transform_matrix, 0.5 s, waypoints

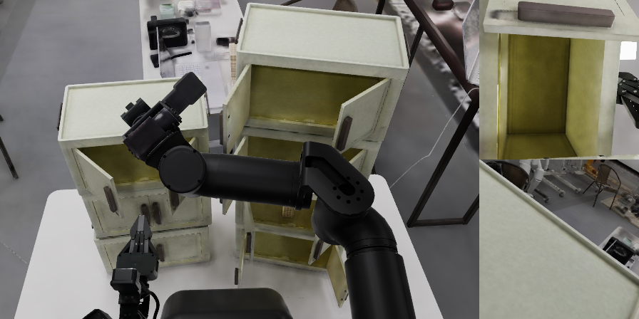R 595 184 572, 81 32 -50, -21 -63 -75, 0. L 448 183 382, 96 0 27, 0 -100 1, 0. Camera -121 -9 1188, 69 -2 -72, -1 -100 2
right matrix: 0.553 -0.213 0.806 0.595 -0.711 -0.625 0.322 0.184 0.435 -0.751 -0.497 0.572; gripper: 0.000
left matrix: -0.270 -0.002 0.963 0.448 0.010 -1.000 0.001 0.183 0.963 0.010 0.270 0.382; gripper: 0.000

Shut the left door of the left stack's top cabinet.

right matrix: 0.563 -0.227 0.795 0.593 -0.703 -0.637 0.316 0.184 0.434 -0.737 -0.518 0.563
left matrix: -0.308 -0.002 0.952 0.422 0.002 -1.000 -0.002 0.257 0.952 0.001 0.308 0.455
